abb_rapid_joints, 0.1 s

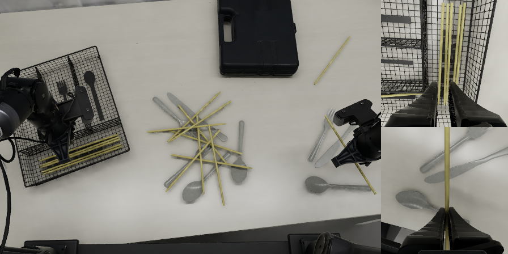R joints -22 86 -44 0 53 -46, 214 -388 101, 0 0 -100, 40 -92 -1, 4. L joints -7 94 -53 -1 54 64, 272 265 99, 0 -1 -100, -94 -34 0, 14. Camera -2 0 849, 37 -3 -93, -3 -100 2
T_ROB_R: MoveAbsJ [-22.4,86.3,-44.0,0.1,53.4,-46.4], vmax, fine, tool0;
T_ROB_R: g_MoveTo 3.7;
T_ROB_L: MoveAbsJ [-6.5,94.3,-52.9,-0.6,54.1,63.6], vmax, fine, tool0;
T_ROB_L: g_MoveTo 14.2;

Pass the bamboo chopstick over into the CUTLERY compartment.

T_ROB_R: MoveAbsJ [-19.9,85.6,-44.2,4.5,55.8,-44.6], vmax, fine, tool0;
T_ROB_R: g_MoveTo 0.0;
T_ROB_L: MoveAbsJ [-7.7,93.3,-54.7,-5.8,56.5,59.1], vmax, fine, tool0;
T_ROB_L: g_MoveTo 32.5;
